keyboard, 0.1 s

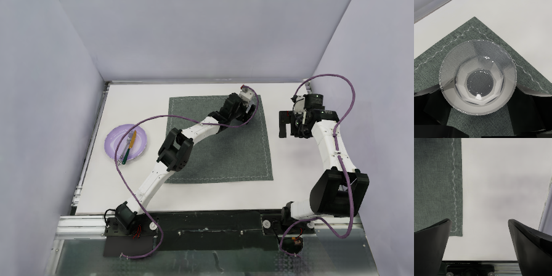R 353 797 493, -1 87 49, 100 0 3, 91. L 186 908 694, 61 40 68, 75 -1 -66, 77. Camera 957, 0 86 51, 100 0 0

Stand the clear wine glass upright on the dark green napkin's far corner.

L> z15
